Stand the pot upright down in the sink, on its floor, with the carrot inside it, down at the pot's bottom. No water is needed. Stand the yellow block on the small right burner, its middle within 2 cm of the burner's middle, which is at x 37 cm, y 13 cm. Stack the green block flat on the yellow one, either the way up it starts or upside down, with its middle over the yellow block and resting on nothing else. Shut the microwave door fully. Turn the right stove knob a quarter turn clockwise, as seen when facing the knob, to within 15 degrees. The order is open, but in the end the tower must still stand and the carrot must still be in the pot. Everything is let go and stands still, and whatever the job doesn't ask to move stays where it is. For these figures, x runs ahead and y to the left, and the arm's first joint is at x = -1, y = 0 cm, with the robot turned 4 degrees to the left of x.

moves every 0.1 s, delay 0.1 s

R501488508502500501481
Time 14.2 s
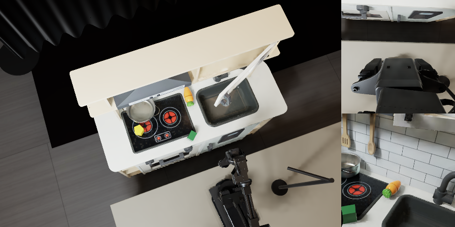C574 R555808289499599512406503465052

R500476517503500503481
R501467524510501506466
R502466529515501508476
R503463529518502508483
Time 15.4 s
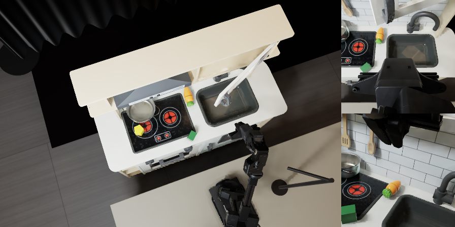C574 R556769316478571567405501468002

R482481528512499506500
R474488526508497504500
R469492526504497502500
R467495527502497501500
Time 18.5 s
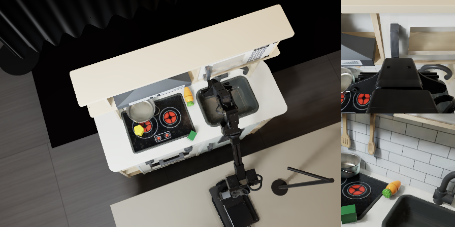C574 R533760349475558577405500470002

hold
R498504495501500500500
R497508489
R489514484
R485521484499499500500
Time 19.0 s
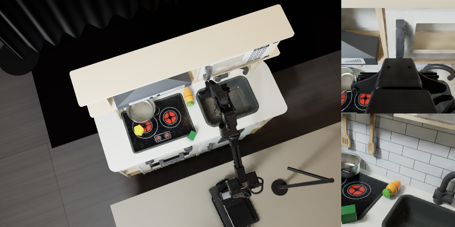C574 R530763349474558577405499468002

R485521484497499500506
R486518484496500501506
R485520487495500500508
R484522489495499499506
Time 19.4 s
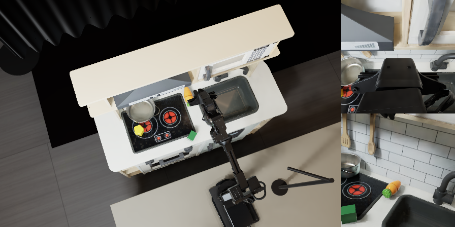C574 R521776344472565571406496467008

R483523491494499500509
R484524493494500500506
R483523496494500499509
R482525497494499499506
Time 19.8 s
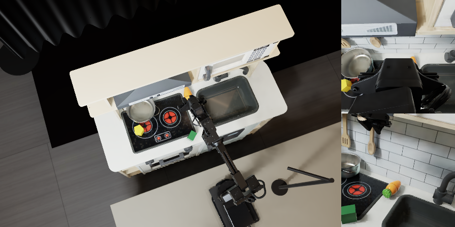C574 R512786342471571564406492466019

R481526498493499500509
R481525499493500500506
R481521502494500500500
R480519504494499501500
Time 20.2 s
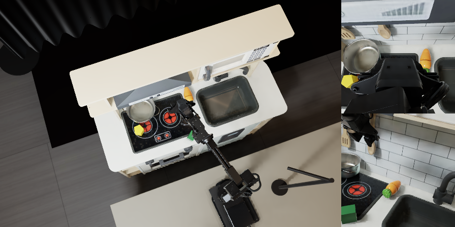C574 R503797341470577556407490465027

R480520505494500501500
R481521506494500500500
R481521507494500500500
R482522508493500501500
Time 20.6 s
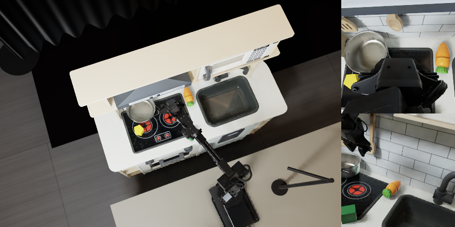C574 R495807343470582548408487464027

R491512506496501500500
R494509506498501500500
R493508507499501501500
R493510507499501501500
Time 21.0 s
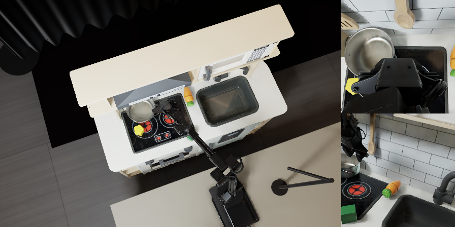C574 R489815344469585542408485464027

R497505505
R499501506
R499500506
R499501506
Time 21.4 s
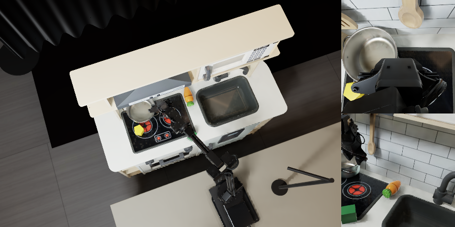C574 R486820346469586541408484464027

R501500505500501501500
R501499505
R501498506
R501499506
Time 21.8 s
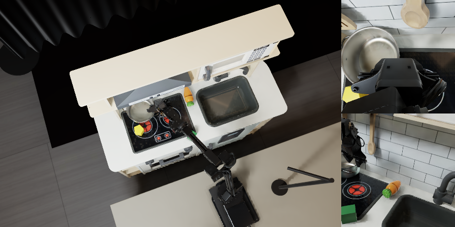C574 R484823347469586540408483464027

R502498505
R504495505
R504492504
R504491503
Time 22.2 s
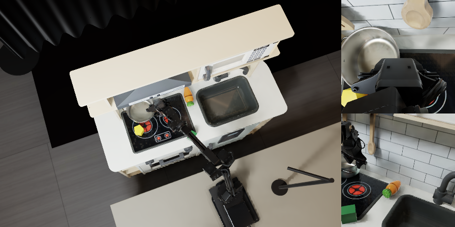C574 R483824347469587539408483464027

R505492503
R505492503
R504494503
R503496503
R502496502
R502497500
R501499500
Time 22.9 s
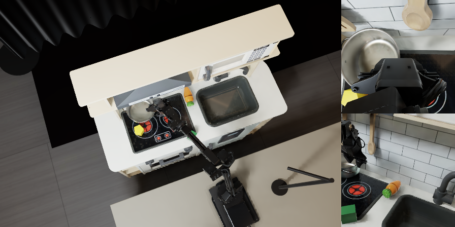C574 R483823347468586540408483464027

hold
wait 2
R501507507500501499500
R501514513500502500500
R499517515
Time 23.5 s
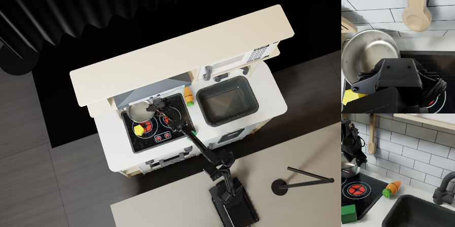C574 R483823349468585541408482465027

R499520514
R497516510
R497513507
R498508504500501499472
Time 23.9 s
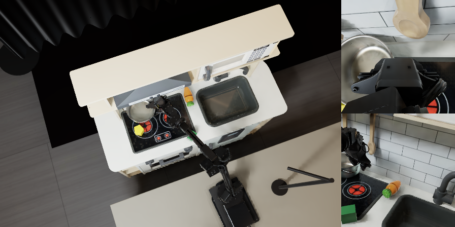C574 R482829353469585541408483466027

R500503502500501499472
R500502501500500500486
R501501504501501501492
R501502504500501500492
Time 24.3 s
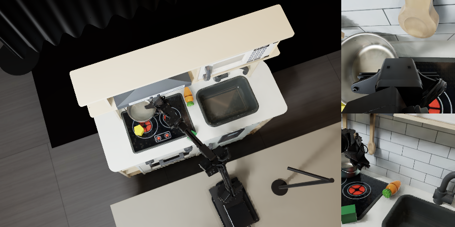C574 R481830352469586541408483465009

R501502503500501500492
R502494501
R502485498
R502473498
R502463499
R501472501
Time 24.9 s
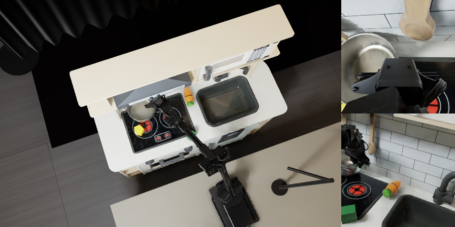C574 R482826352470587540407484466009

R500487500
R500495499
R500494499
R500494498
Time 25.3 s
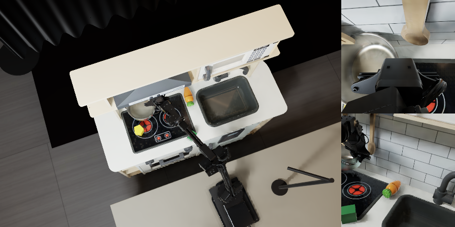C574 R482822352470586540407484466009

R500495499
R501496499
R500497499
R500496499
R500497499
R500498500
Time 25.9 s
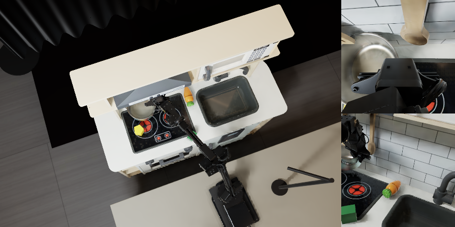C574 R482822352470587540407484466009

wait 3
R506493498
R512487497
R524487496
R533488495
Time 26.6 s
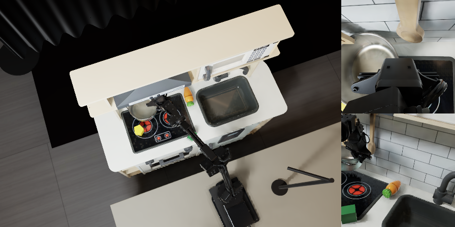C574 R487821351473588539407486466009

R537488495502501503492
R536491495502501503492
R534493493502500503492
R535496493
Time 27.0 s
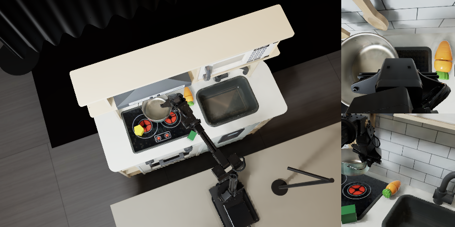C574 R499816349470586541407484466009

R536501494
R538507495
R537505497
R537505498
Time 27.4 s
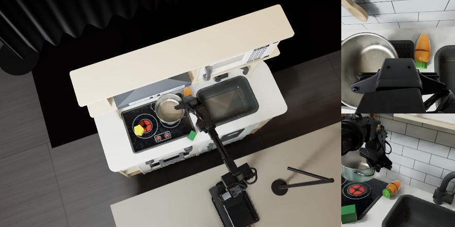C574 R513815347468585542408483465009

R537505500
R538506501
R538507504
R538507505
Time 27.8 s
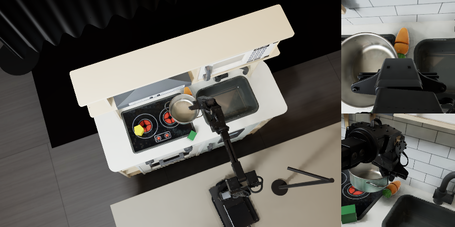C574 R527815347468584543408483464009

R538508507
R537508508498501499492
R537509510497501499492
R535511512497501500492
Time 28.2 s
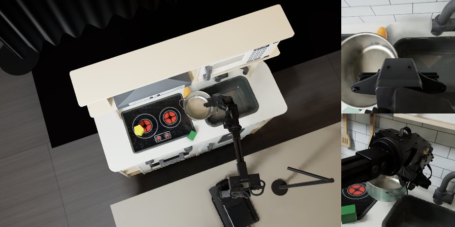C574 R541815350469584544408484464009

R534513514497501500492
R534513516497501500492
R532518515497501500492
R531522515497501501492
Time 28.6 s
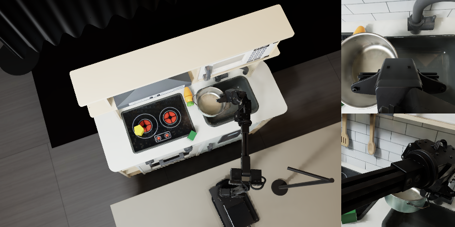C574 R554817356470584544407485465009

R527529513497500501492
R523533512497500501492
R518539508496500501492
R513539507
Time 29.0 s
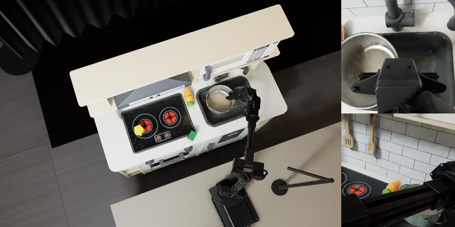C574 R563825361469585543408484465009

R507529503
R503527500
R502527500
R501527499
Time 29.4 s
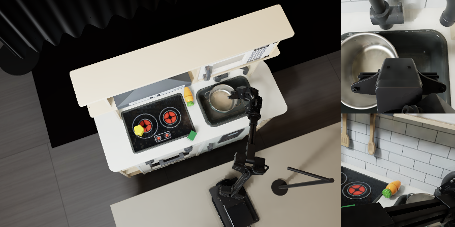C574 R567833363469584544408485465009

R501525498
R500518498
R499516498
R499517498
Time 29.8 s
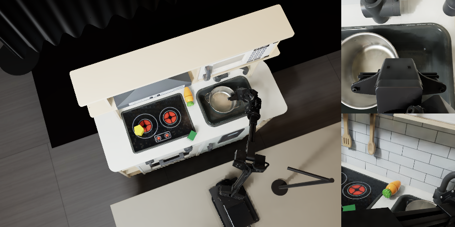C574 R567838364469585543408484465009

R499517498
R499516498
R499517497
R499517497
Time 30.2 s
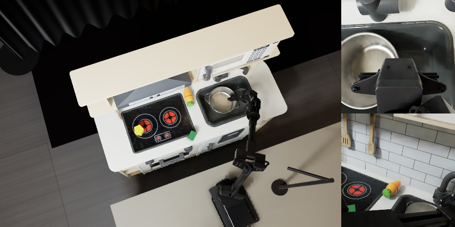C574 R567842364469585543408484465009

R499513498498500500518
R498511497498500500518
R498510497498500501514
R498509497
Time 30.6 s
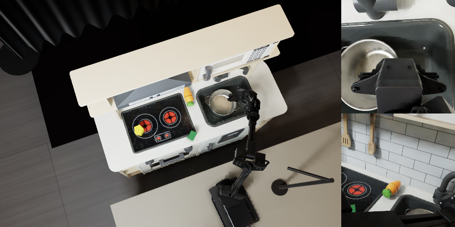C574 R567843364469584544408484465025

R498509497
R499509497
R499507497
R499504498
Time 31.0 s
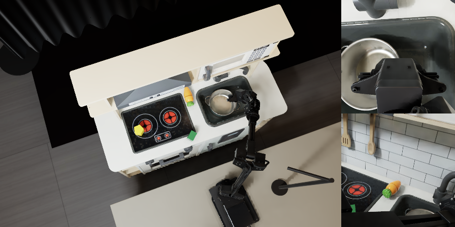C574 R567844364469585543408483465026

R499503499
hold
hold
hold
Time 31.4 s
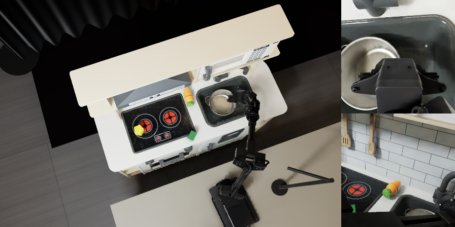C574 R567844363468585542408483465026

hold
R503488497
R506475493500499499500
R497471493
R489471495500501498500
R476475497498500497505
R467478498496500495505
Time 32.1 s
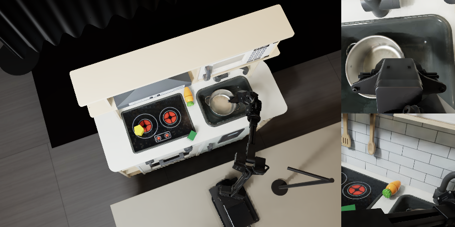C574 R566836360471587540406483470028

R460481498495499494511
R458483498495499494509
R458487498494500494513
R459489499494500494509
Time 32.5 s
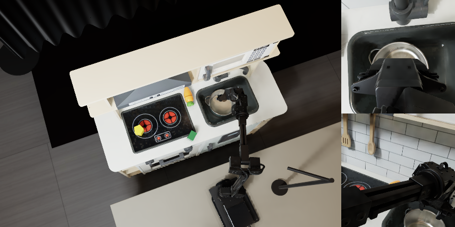C574 R554832360479592534404488474040

R459490499493500494510
R459490498493500494506
R458491498493500494500
R460492498494500494500
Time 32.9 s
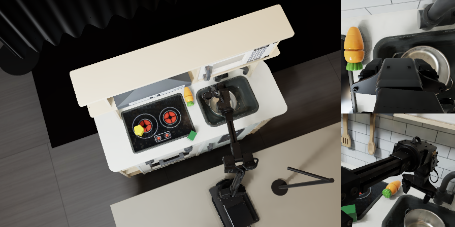C574 R540827359488596526403493478051

R473496499496499496500
R477498499497500497500
R479497499497501497500
R479497498497500497500
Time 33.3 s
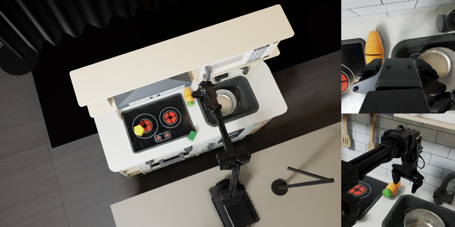C574 R531825360493598521402497480051

R481497498497500497500
R488498498
R490500499
R491501499
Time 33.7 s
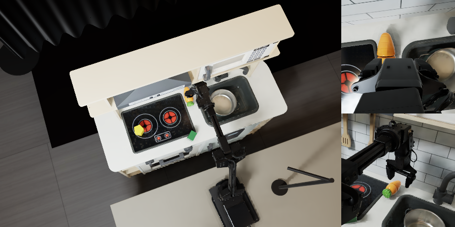C574 R525825359495598518402499481051

R491501499
R490501499
R490500499
R490500499499500498500
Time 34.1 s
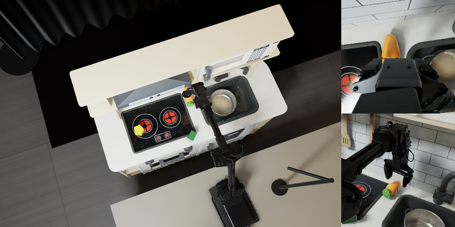C574 R522826360495598518402499481051

R493500499
R496499499
R498498499
R498498499
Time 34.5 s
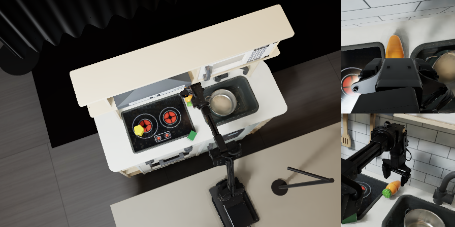C574 R520826360496598517402500481051

R498498498
R498499498
R499498499
hold
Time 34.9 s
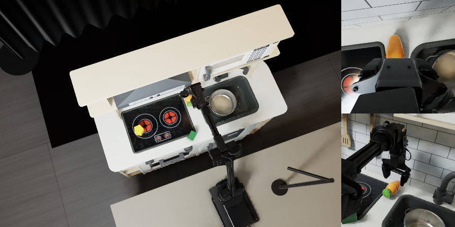C574 R520826359497599517402500481051

hold
hold
R498510501500500501500
R496521502
R496525503
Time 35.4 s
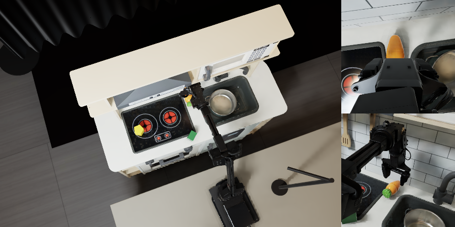C574 R520827360496598518402500481051

R498528503
R499523503
R501518502
R501511502499500501460
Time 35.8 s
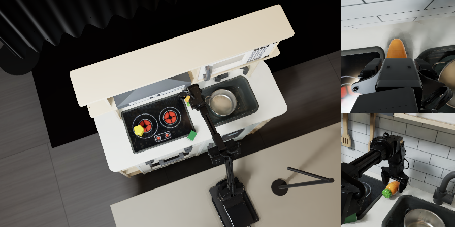C574 R519835361496598518402500480051

R500505501499500501460
R501503501500500500463
R501503501500500500465
R501503501499500500465
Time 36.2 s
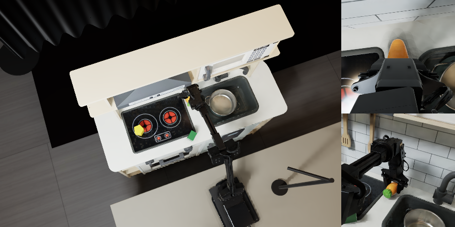C574 R519836361497598517402500480036

R501503501499500501465
R501494501500500500490
R500486500501500501490
R500480500
R501473500
R500480501
